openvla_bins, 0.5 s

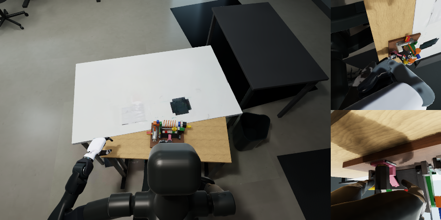R 15 221 1294, 49 -31 81, -81 -51 29, 47, tips -22 99 166, -25 165 181, -27 98 112, -47 103 114, -64 103 107. L -317 210 1137, 72 22 66, 5 -96 26, 44, tips 48 103 159, 50 171 163, 42 111 103, 62 113 95, 77 117 89. Camera 1272, 0 -52 -85

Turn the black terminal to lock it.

131 127 128 128 70 33 188 128 127 128 128 128 128 128 128 128 128 128 128 128 128 128 128 128 128 128 128 128 174 128 128 128 128 128 128 128 128 128 128 128 128 128 128 128
